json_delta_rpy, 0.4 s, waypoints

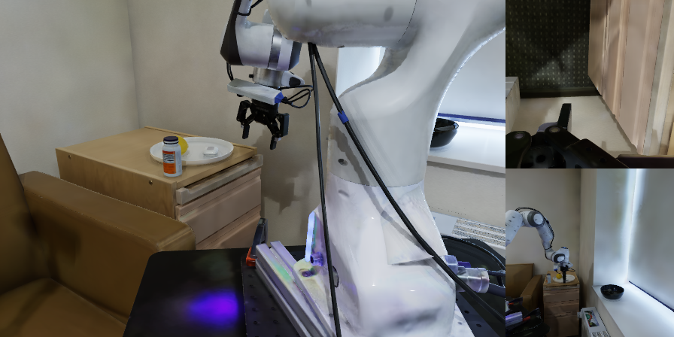R 601 81 117, 10 14 -98, 62 77 17, 84. Camera -412 173 412, 94 -7 -34, -7 -100 0

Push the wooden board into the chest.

{"arm": {"position": {"x": 1.4, "y": 0.1, "z": -2.1}, "rotation": {"roll": -0.1, "pitch": 0.0, "yaw": 0.0}}}
